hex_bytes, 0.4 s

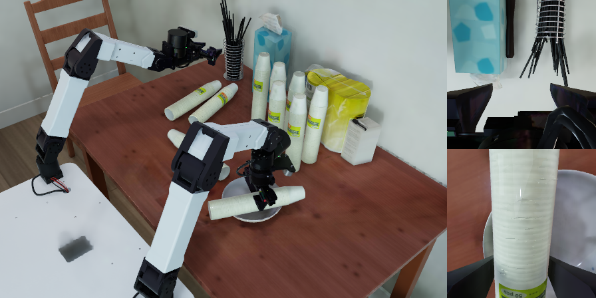R 94 923 885, 0 100 0, -27 0 96, 50. L -43 749 1456, 66 16 74, -75 3 66, 77. Camera 988, 0 64 77, 100 0 0

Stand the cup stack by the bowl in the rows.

8037FD7917FD80D7FEAF88008008008008008001CD
